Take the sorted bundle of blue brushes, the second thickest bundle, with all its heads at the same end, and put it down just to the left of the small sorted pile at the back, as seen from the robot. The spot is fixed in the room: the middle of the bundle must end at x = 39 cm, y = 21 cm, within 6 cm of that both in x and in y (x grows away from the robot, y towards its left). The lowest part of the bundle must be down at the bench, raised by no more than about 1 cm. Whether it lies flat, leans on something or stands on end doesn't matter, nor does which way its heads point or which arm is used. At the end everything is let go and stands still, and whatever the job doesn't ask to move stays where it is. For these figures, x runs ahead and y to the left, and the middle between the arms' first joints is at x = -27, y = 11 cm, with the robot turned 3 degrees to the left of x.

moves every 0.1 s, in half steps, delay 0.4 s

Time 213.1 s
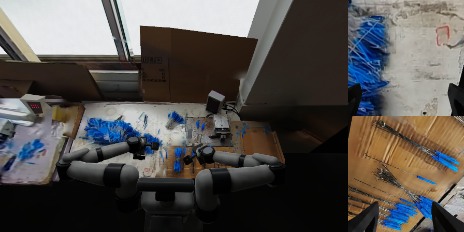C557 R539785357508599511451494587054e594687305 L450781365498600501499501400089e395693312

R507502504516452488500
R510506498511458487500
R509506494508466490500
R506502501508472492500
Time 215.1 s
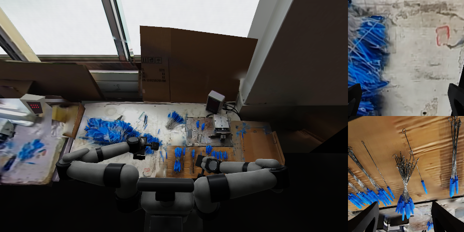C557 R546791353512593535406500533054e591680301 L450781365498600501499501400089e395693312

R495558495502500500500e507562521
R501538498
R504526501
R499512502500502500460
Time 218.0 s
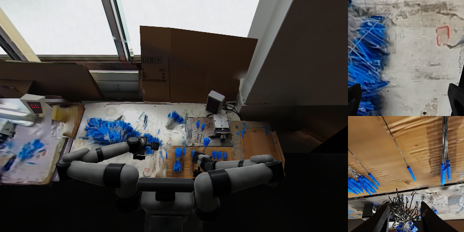C557 R540791365514587547405498532032e591688309 L450781365498600501499501400089e395693312

R398506590500488510490
R398506588500488510490
R395506587501486512490
R394506589501486512490
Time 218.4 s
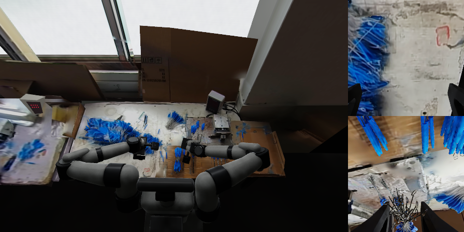C557 R522788386506586550404492525032e584694324 L450781365498600501499501400089e395693312

R394506589501486512490
R392504588501486512490
R394516583500490510490
R398528582499494506490
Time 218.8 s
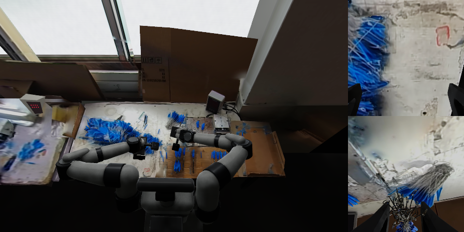C557 R504789407497585552403485518032e572703337 L450781365498600501499501400089e395693312

R421558550499494502490
R440576523499494502490
R465574500497494503490
R485560495
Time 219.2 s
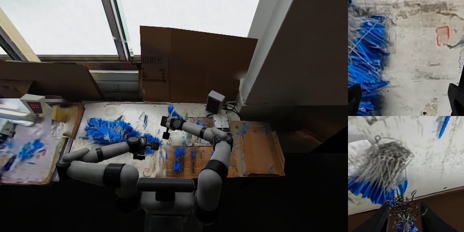C557 R486791427489584552403479513032e554712347 L450781365498600501499501400089e395693312

R492534500
R490518500
R489508498
R491504496
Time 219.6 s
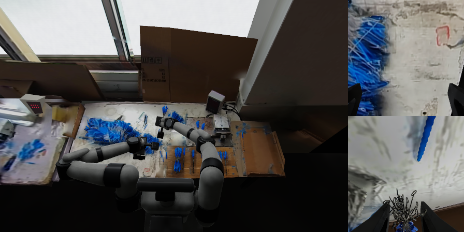C557 R477804433487585551403478512032e537721349 L450781365498600501499501400089e395693312

R495500497
hold
hold
R500502498500500500516
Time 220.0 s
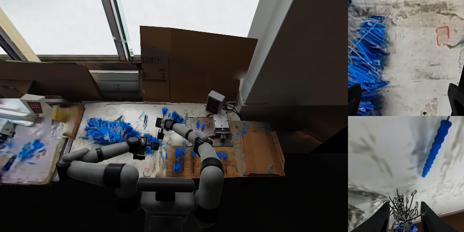C557 R476807433487585552403478511032e535723349 L450781365498600501499501400089e395693312

R500500498500500500516
R500502500500500500514
hold
hold
hold
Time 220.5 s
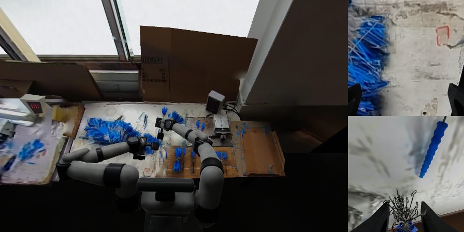C557 R476807433487585552403478511038e534723349 L450781365498600501499501400089e395693312

hold
R501490494
R502478489
R507452480
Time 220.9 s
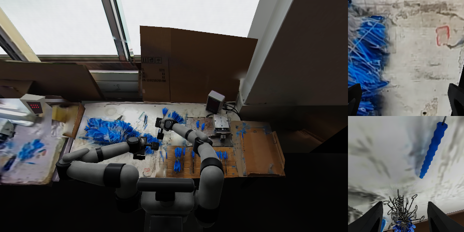C557 R476808433487585552403478511046e536722349 L450781365498600501499501400089e395693312

R519430477
R525426475
R527436477
R524460482
R520474491
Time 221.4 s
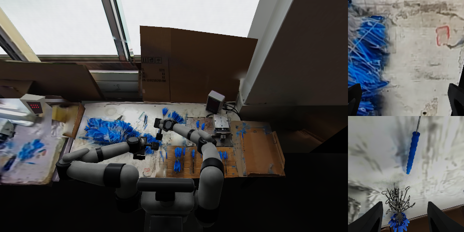C557 R474802429485585551404476511046e541721349 L450781365498600501499501400089e395693312

R511488495
R510498498
R504500499
R506500501
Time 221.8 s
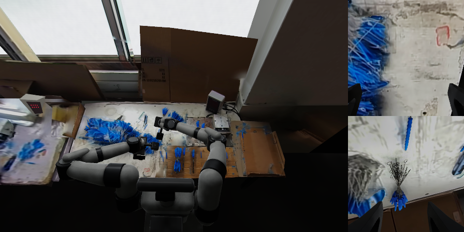C557 R477790424485584552403476511046e550714348 L450781365498600501499501400089e395693312

R504500501
R504500501
R504500501
R504498499
R504498499
R504500501
R506500501
R504500501
R504500501
R504498501
R504498501
R504500501
R504500501
R504498499
hold
R504500501
R506500501
R504500501
R506500501
R504500501
R504500501
R504500501
R504498501
hold
hold
R504498501
R504500501
R504500501
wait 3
